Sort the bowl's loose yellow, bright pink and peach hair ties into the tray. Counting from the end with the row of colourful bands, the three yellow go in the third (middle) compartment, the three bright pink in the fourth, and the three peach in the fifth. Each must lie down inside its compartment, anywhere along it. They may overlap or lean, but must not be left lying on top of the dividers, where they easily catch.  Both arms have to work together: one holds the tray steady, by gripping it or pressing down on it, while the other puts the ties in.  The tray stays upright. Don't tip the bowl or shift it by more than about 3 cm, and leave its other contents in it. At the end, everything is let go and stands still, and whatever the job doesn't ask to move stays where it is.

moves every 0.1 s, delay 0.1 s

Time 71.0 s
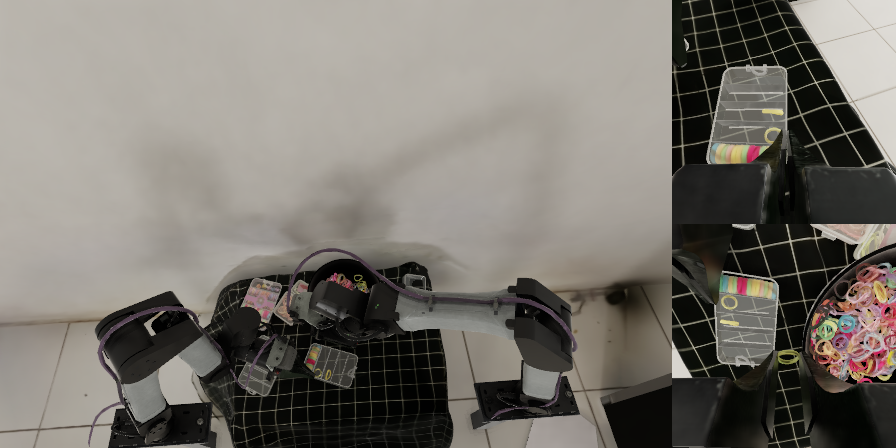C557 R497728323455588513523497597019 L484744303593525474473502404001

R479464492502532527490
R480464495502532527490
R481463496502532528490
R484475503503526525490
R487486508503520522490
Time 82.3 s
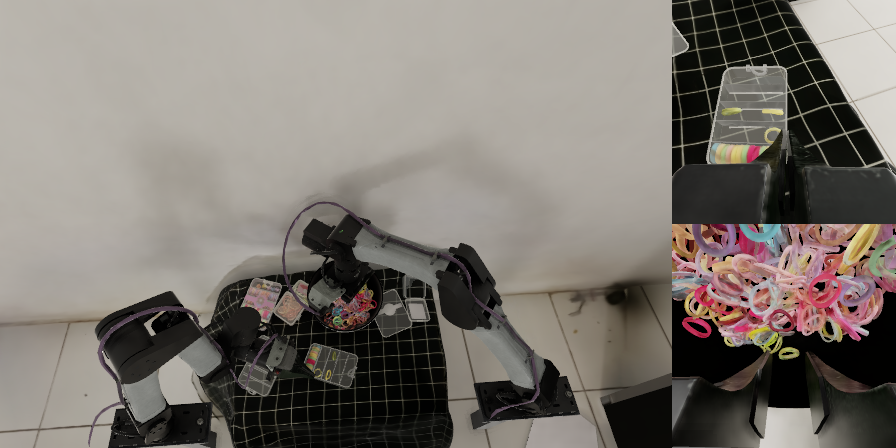C557 R508737362506600499421505561031 L484744303593525474473502404001

R499502500
R499501500
hold
hold
R499500500500500501478
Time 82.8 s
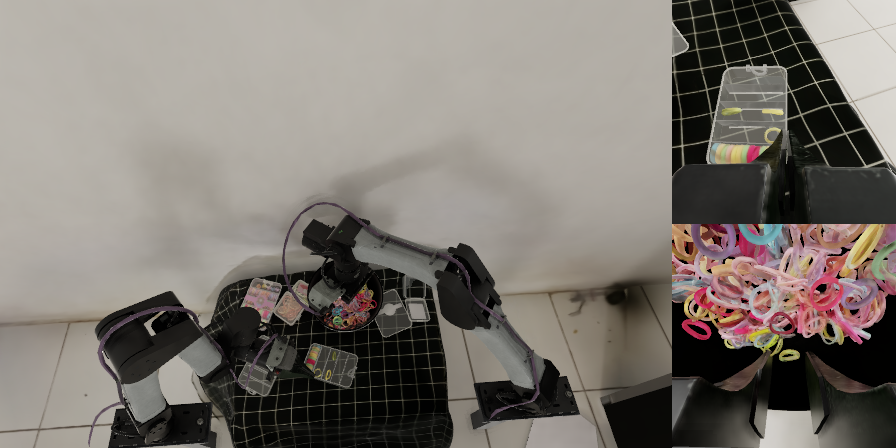C557 R508738362506600499421506561031 L484744303593525474473502404001

R499500500500500501478
R499500500500500501487
R499500500500500501492
R499500500500500501492
R499500500500500501492
R497485501503500504490
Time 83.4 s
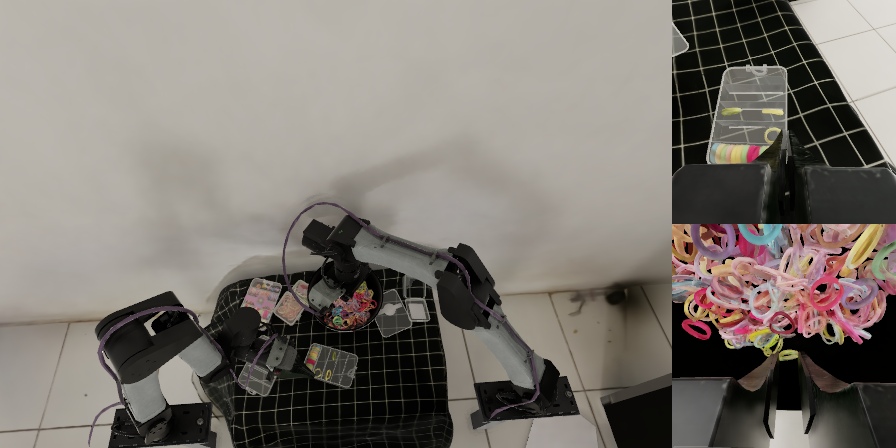C557 R508738362506600499421506561017 L484744303593525474473502404001

R495470503505500507490
R491460493504507510490
R487451483503515513490
R484449473502520515490
R480451462501522516490
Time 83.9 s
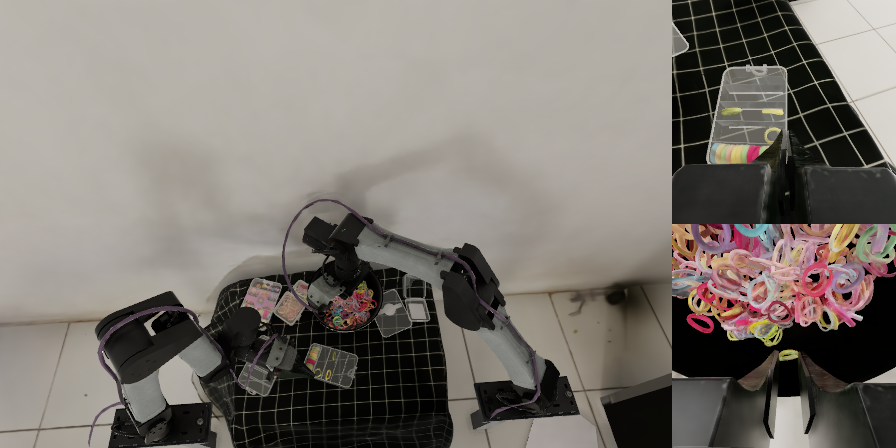C557 R508732361502600502427500568017 L484744303593525474473502404001

R480460462500519515490
R480468464499521515490
R481473467499523516490
R483475471499526517490
R482474474499527519490
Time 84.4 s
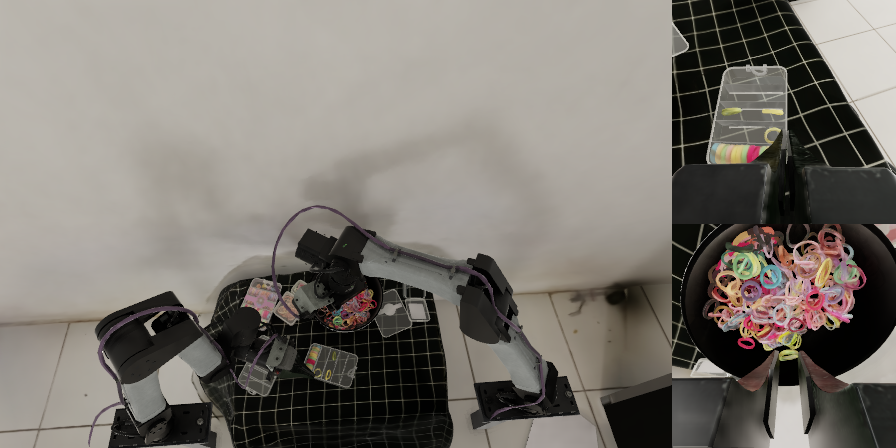C557 R504726348493600503445494583017 L484744303593525474473502404001

R479472476500528521490
R478473478500528522490
R477474477500528522490
R477474477500528522490
R476474477501529522490
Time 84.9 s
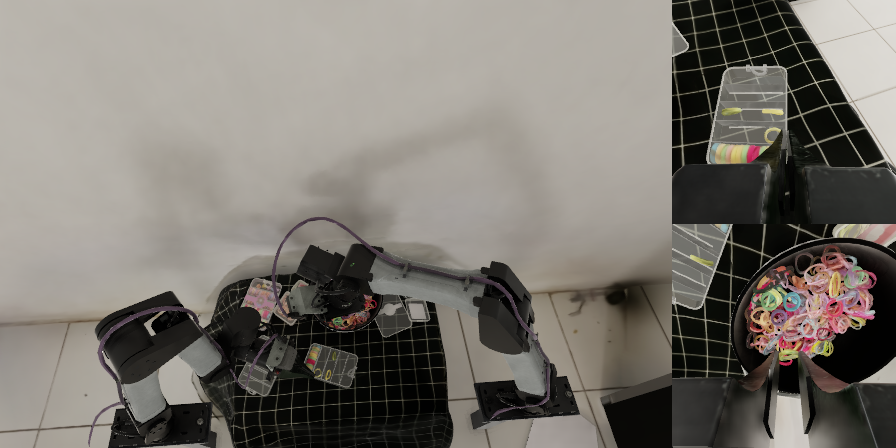C557 R502725338482598506475490596017 L484744303593525474473502404001

R476473478502529522490
R476473479502529522490
R475473479503530522490
R476473479503530522490
R476472479503530522490
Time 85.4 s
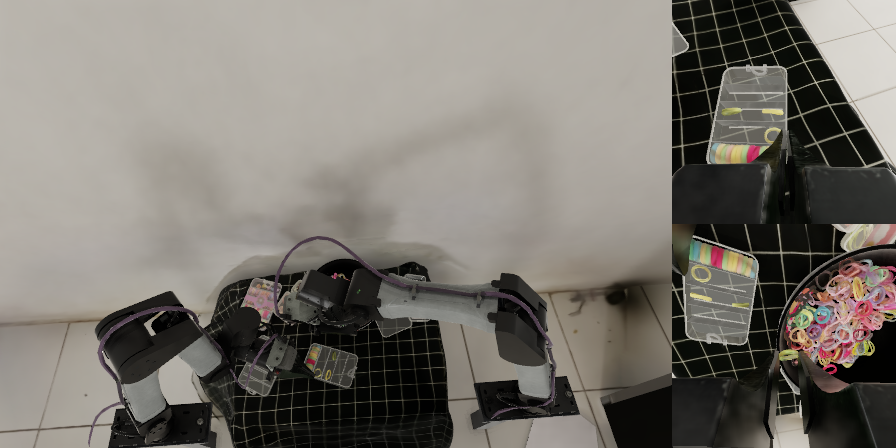C557 R499725329472595512504488599017 L484744303593525474473502404001

R477472481502531523490
R477471483502531523490
R479472485502531523490
R479472486502531523490
R481473487502531523490
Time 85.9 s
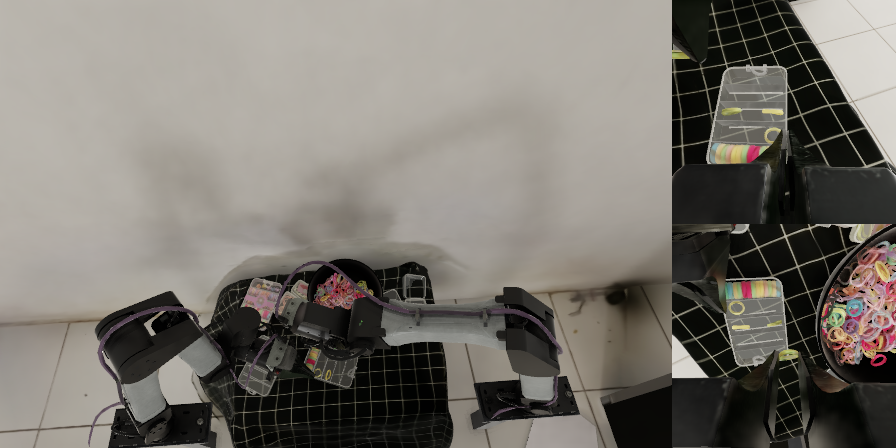C557 R496726319466591524537490592017 L484744303593525474473502404001

R481472488502531524490
R482472490503531524490
R483471491502531524490
R482474487502531524490
R481478483502531524490
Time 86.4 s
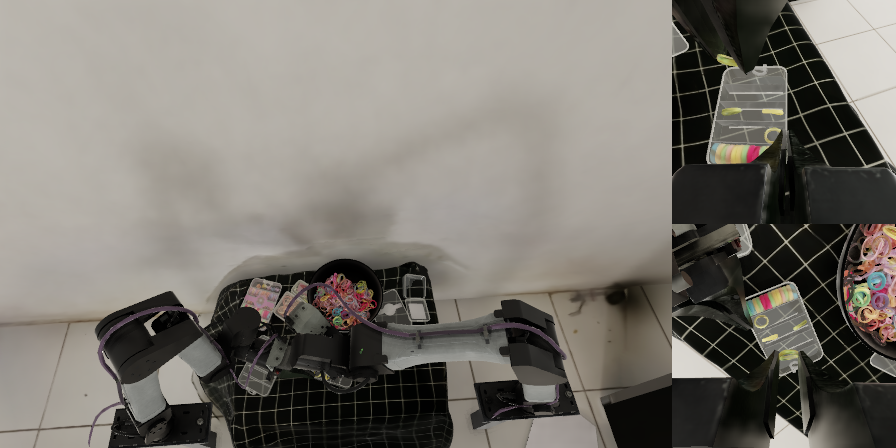C557 R493726311463585538568497573017 L484744303593525474473502404001

R488488498502531523490
R495499515502531522490
R499511521502524514490
R497511519503516509490
R490506514503510507490
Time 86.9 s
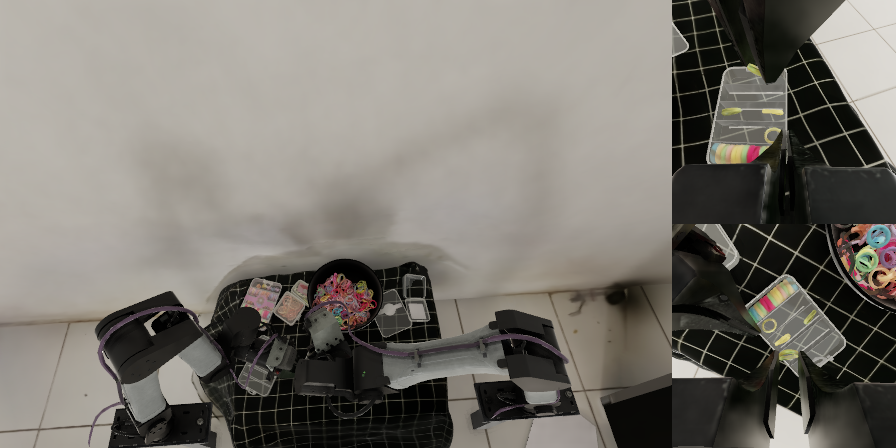C557 R494731309465580548585505553017 L484744303593525474473502404001

R491510510503507504490
R494511509503505502490
R495506509503505502490
R494503509504504503490
R494502509504504503490
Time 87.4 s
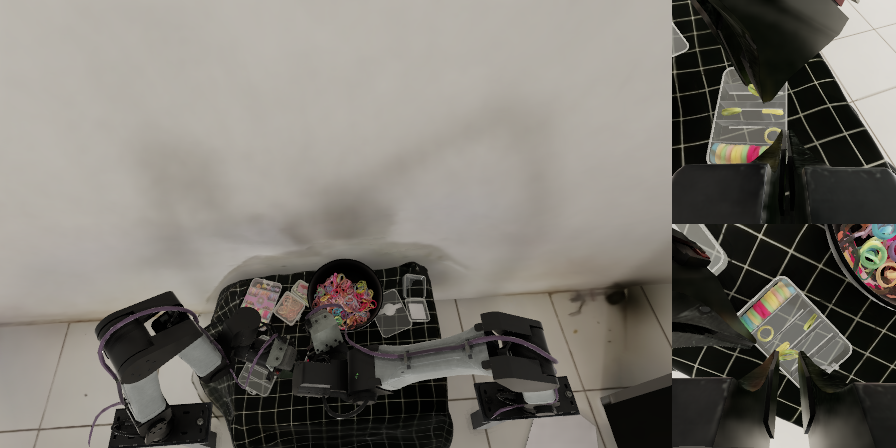C557 R494737309468581549586503551017 L484744303593525474473502404001

R494502509504504502490
R496504509503504502490
R496503508503504502490
R495501508503504502490
R495499508503503503490
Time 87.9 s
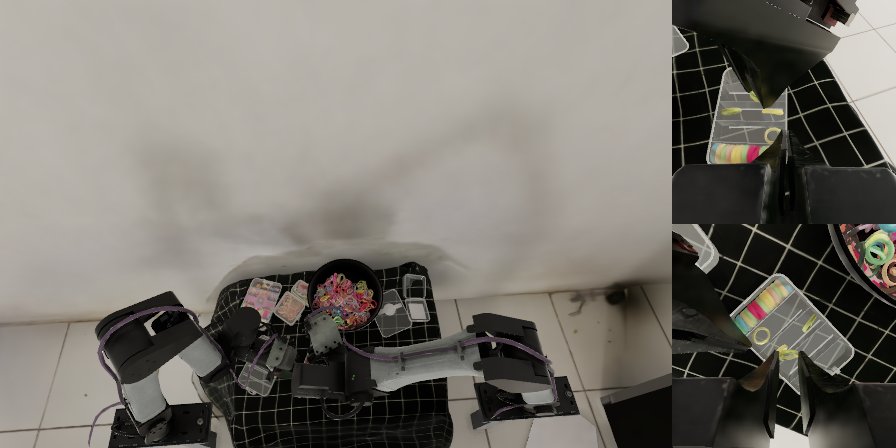C557 R494740309470582550586501550017 L484744303593525474473502404001

R494497508503503503490
R494495508503503504490
R494494508504503504490
R494494508503503504490
R494494508503503504490
R495495507503503503490
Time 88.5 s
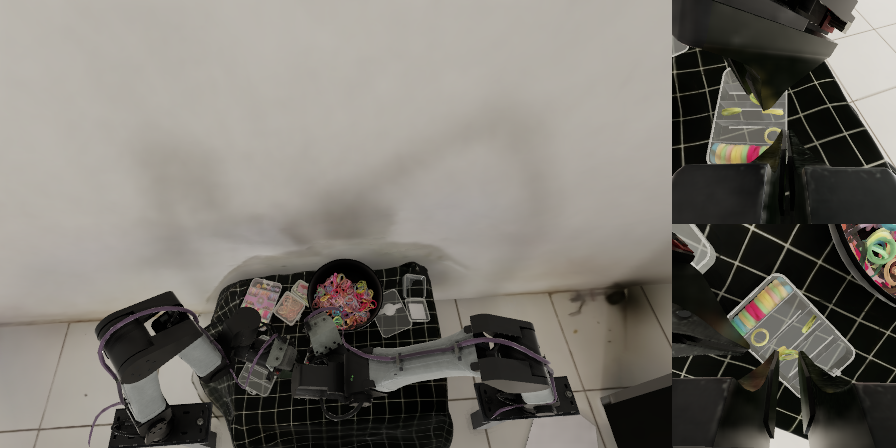C557 R494740310471581550587501550017 L484744303593525474473502404001

R496496506502503503490
R496497504502502502490
R497497502
R498498500
R498499500
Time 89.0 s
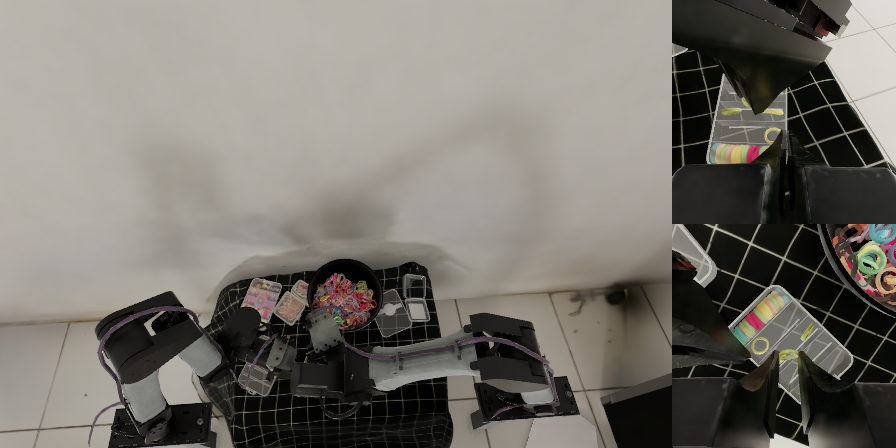C557 R494740311470579553588501547017 L484744303593525474473502404001

R498499499
R498499499
R498498499
R498498499
R498498499
R499499499
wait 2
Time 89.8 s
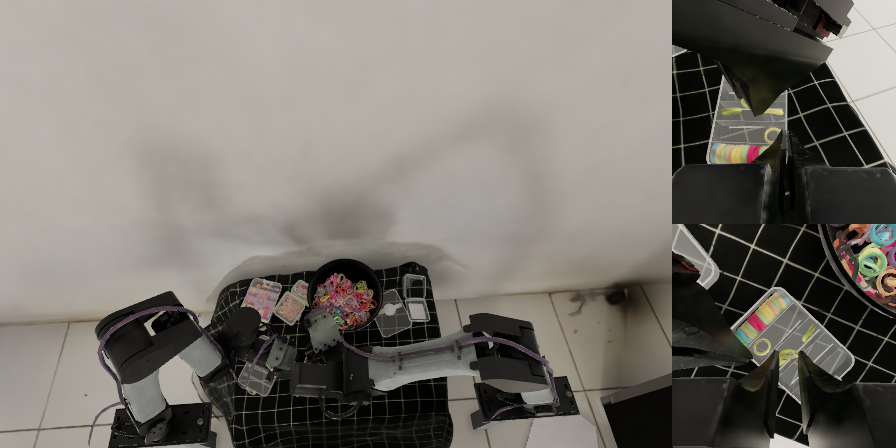C557 R493740311470579553588501547017 L484744303593525474473502404001

hold
R501504499
R502508499499500498490
R502510499
R503510499500500497490
R502506499500500498514
R501503499499499499508
R501501499499499499505
hold
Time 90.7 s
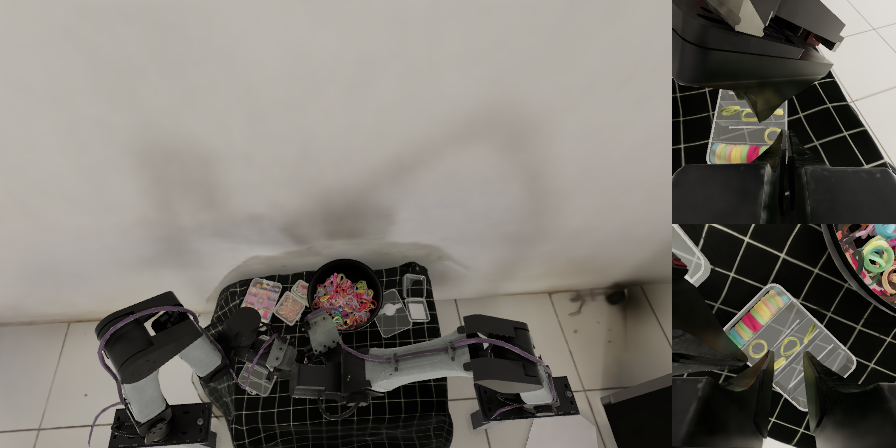C557 R494742311472580553588499547025 L484744303593525474473502404001

hold
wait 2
R498490499500500502500
R496480499500500505500
R503459502499498505508
R512440504499497503508
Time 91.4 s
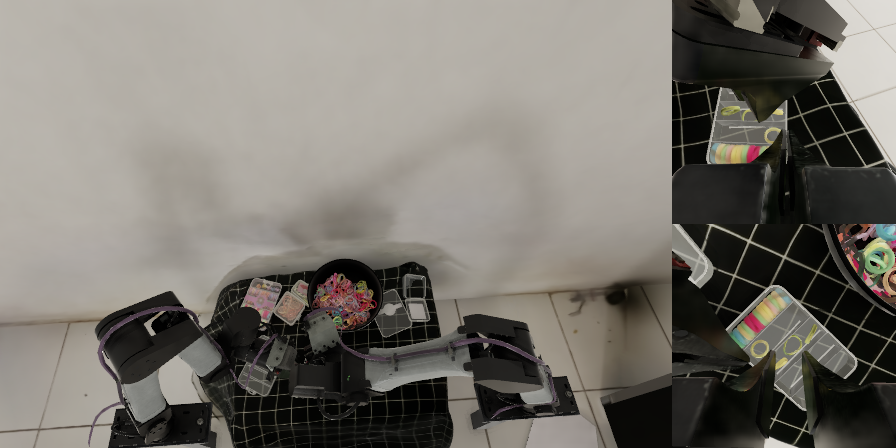C557 R493741311471579553588500547027 L484744303593525474473502404001

R517435516498494502506
R520442526497492500500
R521463526497491497500
R522481528496485493500
R521489526494478491500
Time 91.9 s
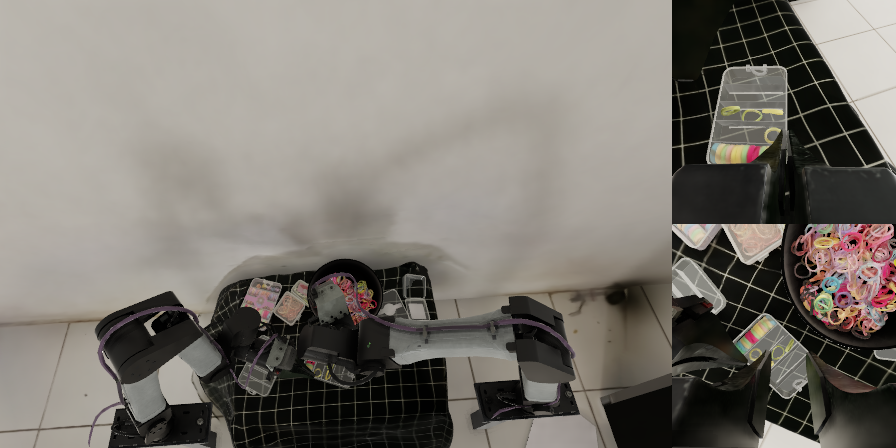C557 R497724323467579551586503551032 L484744303593525474473502404001

R518491519495479492500
R517491521495478494500
R515492521494477495500
R514493523494476496500
R513492530494476496500
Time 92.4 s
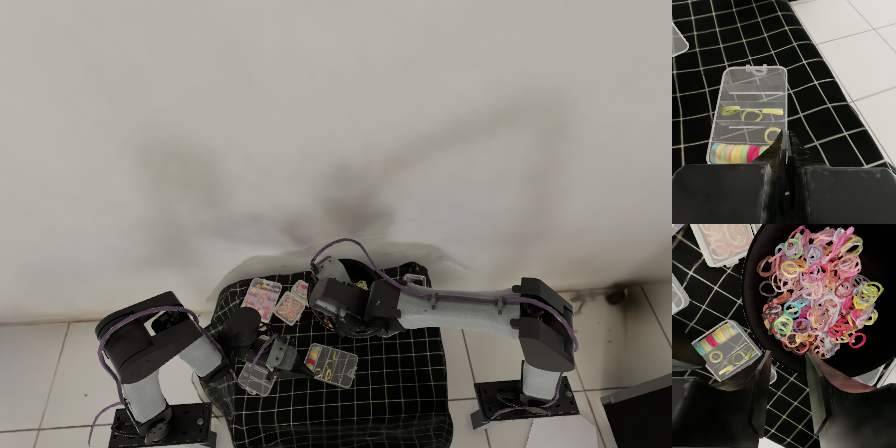C557 R502724335467586540576499565032 L484744303593525474473502404001

R510491531494474497500
R504490522495475498500
R504498520494474496500
R506509516493474493500
R506513511492478493500
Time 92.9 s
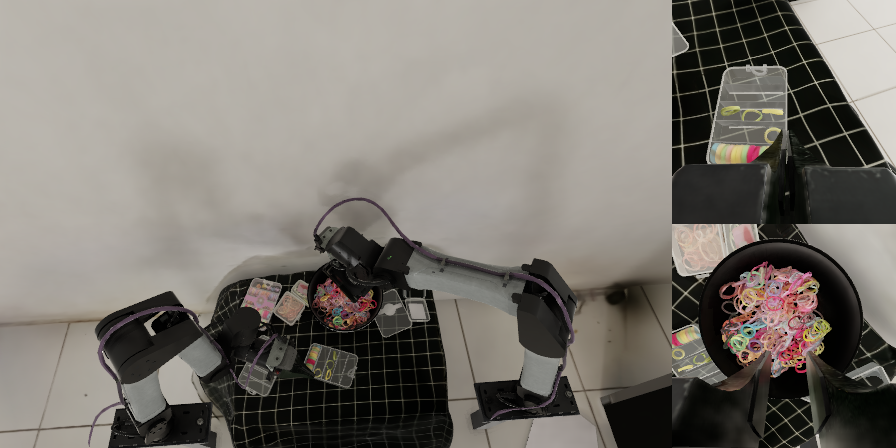C557 R506721352463588530561499579032 L484744303593525474473502404001

R503517504493483495500
R498517495494487497500
R495517492495490499500
R494515493496492500500
R493512495497494501500
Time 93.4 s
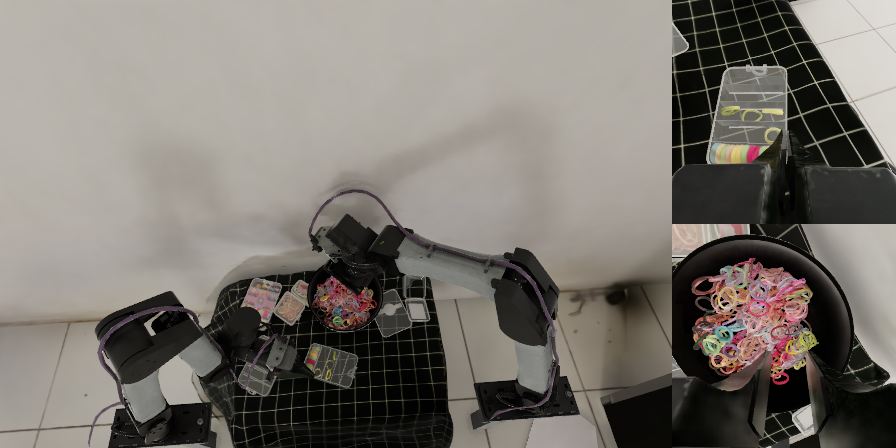C557 R507727356466592521550499587032 L484744303593525474473502404001

R492511496498495502500
R491510497498495502500
R490510498498495503500
R491510498498495503500
R490508498498496503500
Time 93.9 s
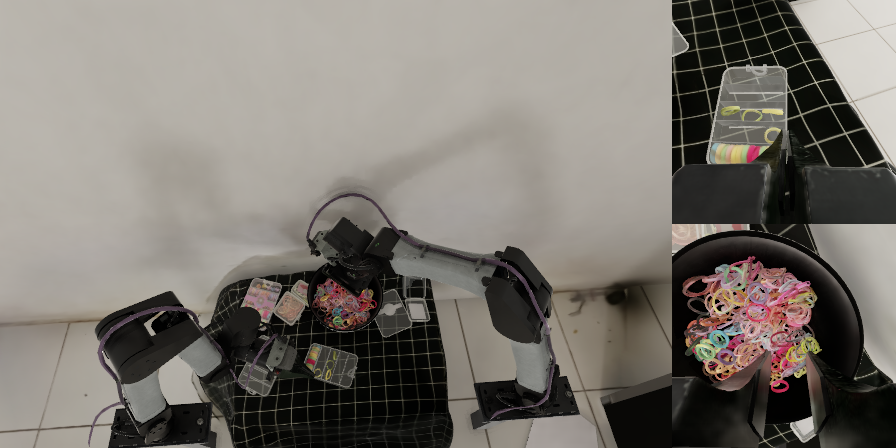C557 R506731356467593519548499588032 L484744303593525474473502404001

R492505497498496503500
R493503497498496503500
R493501497498496504500
R492500497499497504500
R493500497499497504500
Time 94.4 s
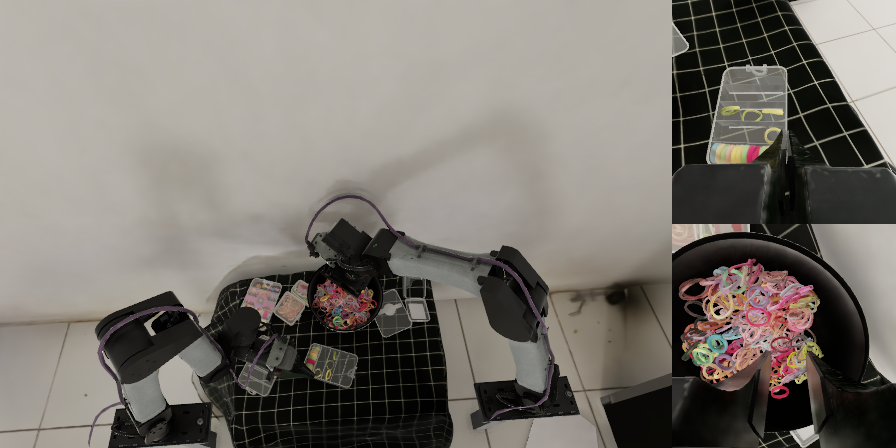C557 R506733357467593518547500588032 L484744303593525474473502404001

R495501497499497503500
R497502497499498502500
R500502497
R502503497
R503503498
